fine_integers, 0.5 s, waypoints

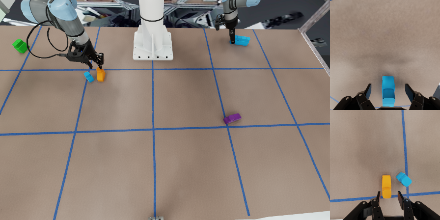R 250 -320 83, 0 -1 -100, -9 -100 1, 50. L -44 584 24, 11 49 -87, -98 21 -1, 88. Camera 805 4 703, -41 7 -91, 6 100 5
24952,-31968,8299,31318,-1396,-15,4997,-4419,58355,2369,-16994,20933,4494,8759

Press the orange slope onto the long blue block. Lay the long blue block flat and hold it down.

25344,-31409,6381,31356,-1371,6,5040,-4439,58354,2372,-16997,20933,4496,8760
